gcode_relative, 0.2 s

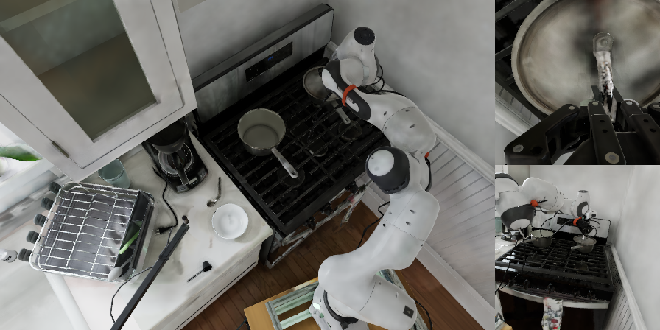R 783 -336 172, 35 -6 -93, 19 98 1, 13. Camera 50 316 1198, 41 -16 -90, -37 -93 0

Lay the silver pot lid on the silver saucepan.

G91 G1 X-0.1 Y0.5 Z-1.3 A0.0 B0.0 C0.0 S0.0
